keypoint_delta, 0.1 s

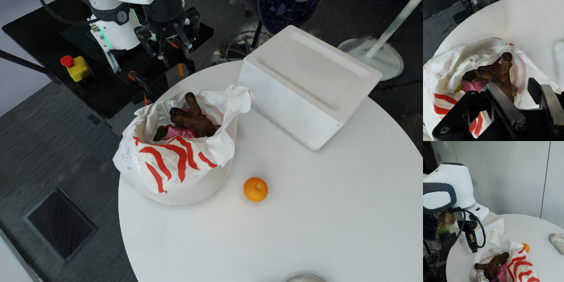R -88 341 406, 4 100 3, 89 -5 45, 52. Camera 614, 0 89 45, 100 0 0

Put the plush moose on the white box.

R517531495498501499507499500
